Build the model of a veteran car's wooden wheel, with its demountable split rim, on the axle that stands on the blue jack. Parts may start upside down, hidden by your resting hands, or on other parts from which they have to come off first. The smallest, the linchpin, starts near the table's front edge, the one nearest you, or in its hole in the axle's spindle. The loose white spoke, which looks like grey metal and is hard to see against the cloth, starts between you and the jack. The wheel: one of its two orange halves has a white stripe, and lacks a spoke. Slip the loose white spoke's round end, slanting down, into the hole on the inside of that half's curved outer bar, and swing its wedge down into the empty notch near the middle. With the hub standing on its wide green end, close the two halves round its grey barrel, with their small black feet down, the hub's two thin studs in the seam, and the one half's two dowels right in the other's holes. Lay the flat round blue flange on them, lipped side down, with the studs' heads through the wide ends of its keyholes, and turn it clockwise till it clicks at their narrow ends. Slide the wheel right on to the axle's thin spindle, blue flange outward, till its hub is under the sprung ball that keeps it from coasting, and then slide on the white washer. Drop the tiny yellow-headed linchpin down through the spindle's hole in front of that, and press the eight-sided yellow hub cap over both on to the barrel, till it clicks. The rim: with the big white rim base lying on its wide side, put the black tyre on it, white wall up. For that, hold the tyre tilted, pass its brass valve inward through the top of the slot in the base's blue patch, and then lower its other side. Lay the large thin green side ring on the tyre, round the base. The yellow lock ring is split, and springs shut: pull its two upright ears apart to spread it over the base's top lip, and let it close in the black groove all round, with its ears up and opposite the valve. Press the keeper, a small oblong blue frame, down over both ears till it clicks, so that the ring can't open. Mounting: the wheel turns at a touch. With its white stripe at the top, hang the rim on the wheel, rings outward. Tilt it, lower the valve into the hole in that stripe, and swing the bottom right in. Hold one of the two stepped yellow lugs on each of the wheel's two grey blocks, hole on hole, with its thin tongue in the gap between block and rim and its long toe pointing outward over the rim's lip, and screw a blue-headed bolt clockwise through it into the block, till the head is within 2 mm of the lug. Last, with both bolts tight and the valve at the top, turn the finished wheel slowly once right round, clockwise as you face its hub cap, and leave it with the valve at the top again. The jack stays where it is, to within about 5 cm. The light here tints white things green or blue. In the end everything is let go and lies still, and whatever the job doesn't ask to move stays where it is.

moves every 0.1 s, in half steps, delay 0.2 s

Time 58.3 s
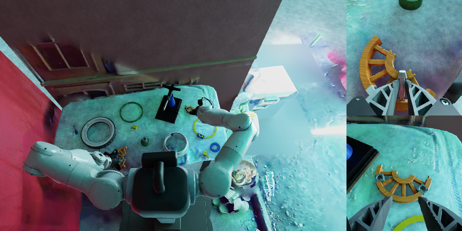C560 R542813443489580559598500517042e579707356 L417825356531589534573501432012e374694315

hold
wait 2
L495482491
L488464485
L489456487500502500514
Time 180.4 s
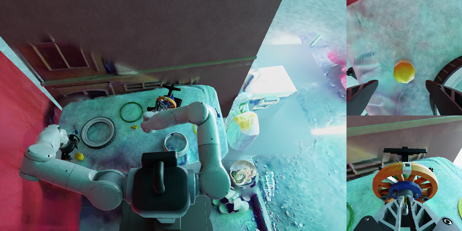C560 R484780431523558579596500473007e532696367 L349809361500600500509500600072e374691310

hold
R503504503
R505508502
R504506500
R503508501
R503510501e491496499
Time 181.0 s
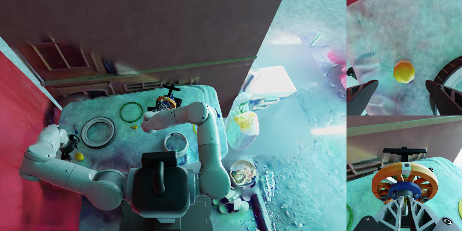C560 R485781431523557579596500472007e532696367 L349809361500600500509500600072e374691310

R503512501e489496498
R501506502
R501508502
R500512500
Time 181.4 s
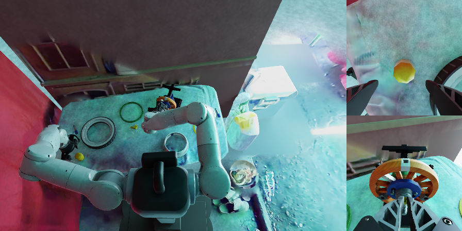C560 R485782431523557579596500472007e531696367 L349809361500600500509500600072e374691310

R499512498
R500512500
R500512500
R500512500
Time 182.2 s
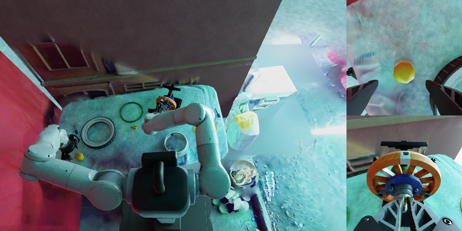C560 R485786431523558579596500472007e530698367 L349809361500600500509500600072e374691310

R500502500500500500514
R500502500500500500506
hold
hold
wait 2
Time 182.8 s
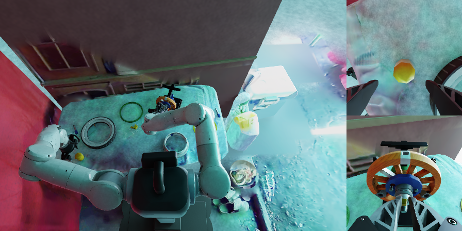C560 R485786431523557579596500472013e530698367 L349809361500600500509500600072e374691310

hold
R494488485
R491476469
R486470463500500500514
R488472462498500501514
R488476468498498501527
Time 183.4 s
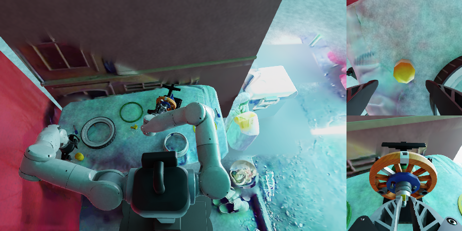C560 R485783428523557579596500472016e529696366 L349809361500600500509500600072e374691310

R491480476500498500520
R497490486500500500510e488478492
R497496493e489484493
R500496500
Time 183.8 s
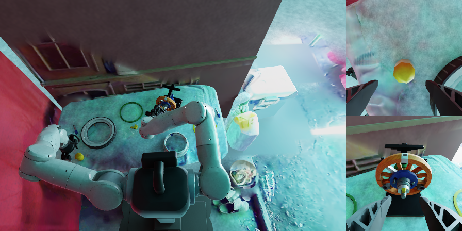C560 R483779422523558579596500472045e529692366 L349809361500600500509500600072e374691310

hold
hold
R501500491496484500500
R503498484492468501500
R508498482492464501500
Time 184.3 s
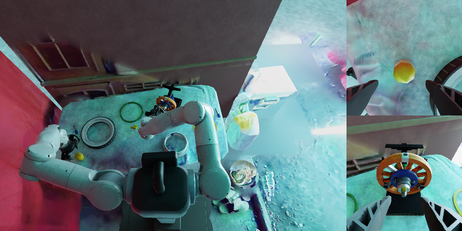C560 R482779422523558579596500472045e528690365 L349809361500600500509500600072e374691310

R506500481492464501500
R507502480491464499500
R510500481491464499500
R513502482490464497500
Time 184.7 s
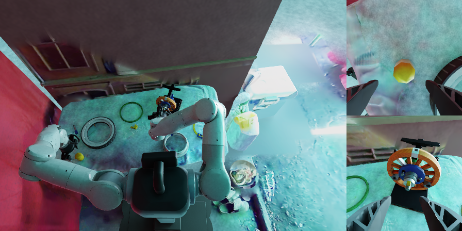C560 R482779418499563578600500501045e541685364 L349809361500600500509500600072e374691310

R513502484490466497500
R514502486492466497500e566494483
R516502485492464497500e566496482
R517506483490466497500
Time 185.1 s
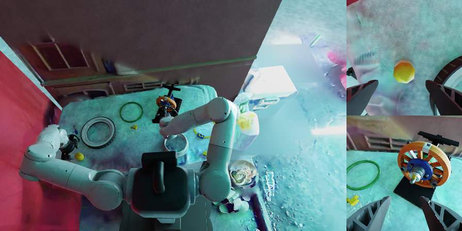C560 R484779415480568570596500528045e553681361 L349809361500600500509500600072e374691310

R518504487492466497500
R521504488494464496500
R524504489493466494500
R524504491493466494500
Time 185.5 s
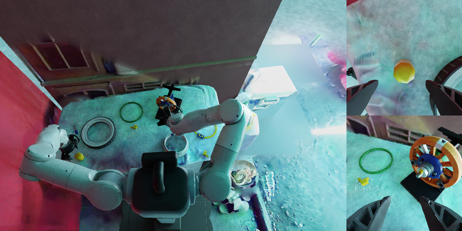C560 R486780411463572558584500554045e564679357 L349809361500600500509500600072e374691310

R524504495495466493500e534500483
R528506496495466493500e531504486
R526506495493466494500
R528506496495468491500
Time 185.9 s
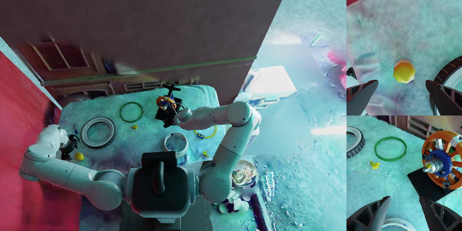C560 R490782408452577543566500575045e570678354 L349809361500600500509500600072e374691310

R527506498497466493500
R529508498497466493500
R532508499498468490500
R529508498498466490500e505508502
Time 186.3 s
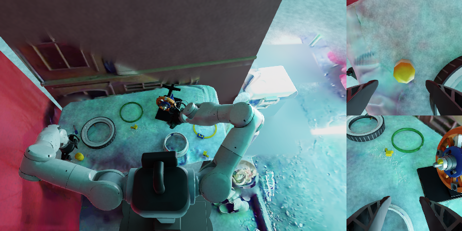C560 R495783405447581525544501590045e572677352 L349809361500600500509500600072e374691310

R529508498499464492500e506512504
R529510498499466492500
R529510498499466492500
R531510497499466492500
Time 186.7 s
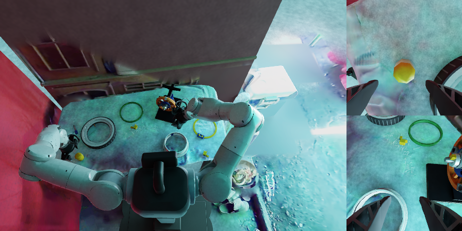C560 R500785404447584512521500598045e572678353 L349809361500600500509500600072e374691310

R532512499501466491500
R532512499501466491500
R532514499501466491500e495516510
R533514498503466490500e497516510
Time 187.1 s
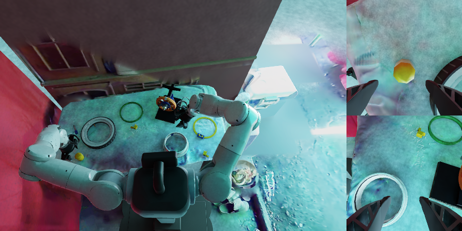C560 R507787402452588496491500600045e569678355 L349809361500600500509500600072e374691310

R529510498503466492500
R530510499503464492500
R532514499503464492500
R533514498503466492500
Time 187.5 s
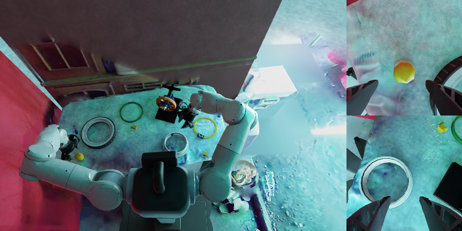C560 R513789401459590487468499595045e568680356 L349809361500600500509500600072e374691310

R533514498503466492500
R532512499503468492500e502514506
R525510499504474494500e507512502
R515506501504480499500
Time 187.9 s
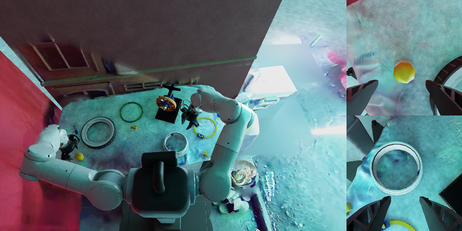C560 R520792400469593479444499583045e565682358 L349809361500600500509500600072e374691310

R507504502502488499500
R507504502502490499500
R511504500503488497500
R511504502503488497500
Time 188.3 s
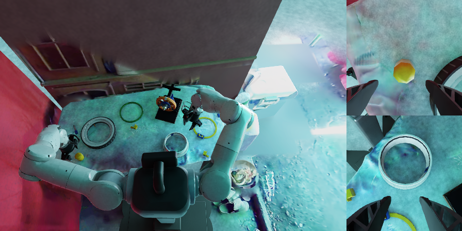C560 R524794400475594477431500572045e566683359 L349809361500600500509500600072e374691310

R509504501504488499500
R510504503504488499500
R511504500502490499500
R504502500
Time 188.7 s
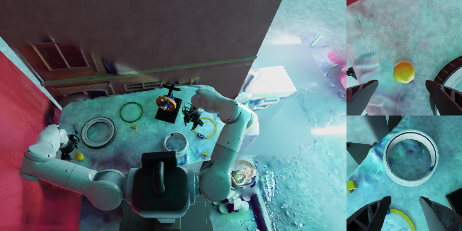C560 R526795400479595477424500565045e565683359 L349809361500600500509500600072e374691310

hold
hold
hold
R513506501503484497500
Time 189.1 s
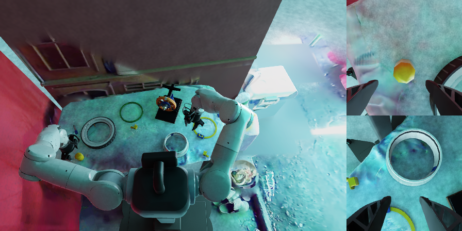C560 R527795400480595477422499563045e565683359 L349809361500600500509500600072e374691310

R528512500507468495500
R532514499507464495500
R531512497505466496500
R531512497507466497496
R531514497507464497500e527512492
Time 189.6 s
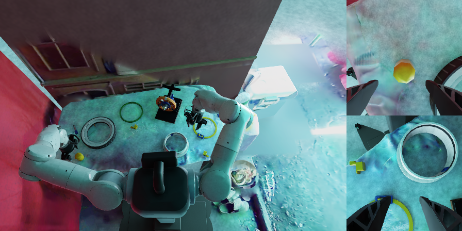C560 R533797400489597478410500544045e565684359 L349809361500600500509500600072e374691310

R528512496506464498500e533514490
R523512498507464502500
R523512498507464502500
R525512497507466502500
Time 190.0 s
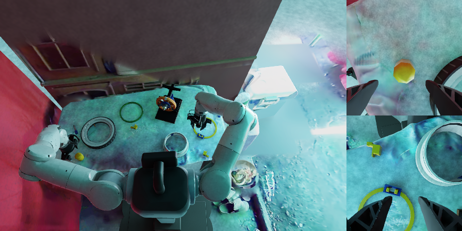C560 R540800400497598482402500518042e570686357 L349809361500600500509500600072e374691310

R525512497507466502500
R524512495507464502500
R522512496508464503500
R521512499508466503500
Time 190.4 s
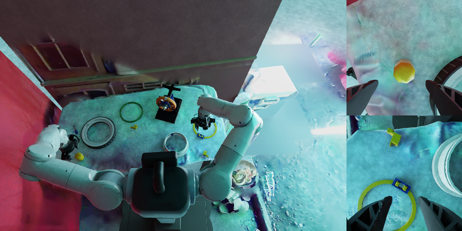C560 R546802401501599487400500494042e575687355 L349809361500600500509500600072e374691310

R521512499508466503500
R521512499508464503500
R521512499506464504500e513496489
R519512499507464506500e503486492
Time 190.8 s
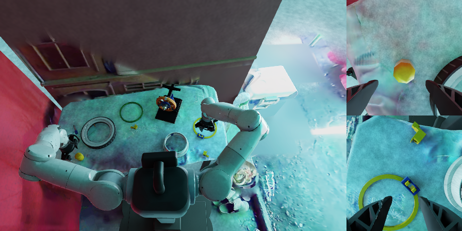C560 R552804401503600494406501467042e583691351 L349809361500600500509500600072e374691310

R526508501508464503500
R525510499506466504500
R522510502505466507500
R524508502505466507500e500488496
